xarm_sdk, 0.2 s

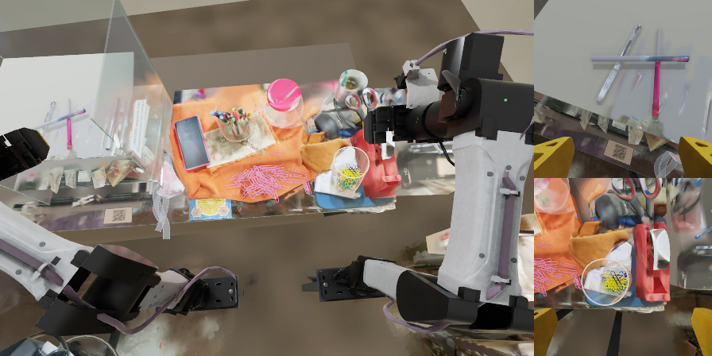R 280 -254 315, 46 1 -89, 2 -100 0, 94. L 266 478 343, 68 18 -71, 34 -94 8, 71. Camera -9 23 798, 38 -2 -93, -7 -100 -1
right.set_servo_cartesian([280.4, -253.8, 315.2, -179.7, -27.4, 0.7])
right.set_gripper_position(850)
left.set_servo_cartesian([265.7, 478.3, 342.5, 173.6, -44.1, 24.3])
left.set_gripper_position(639)

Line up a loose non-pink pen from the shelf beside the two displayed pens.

right.set_servo_cartesian([280.5, -253.8, 315.3, -179.7, -27.4, 0.8])
left.set_servo_cartesian([278.8, 482.6, 340.9, 165.7, -39.4, 44.0])
left.set_gripper_position(637)
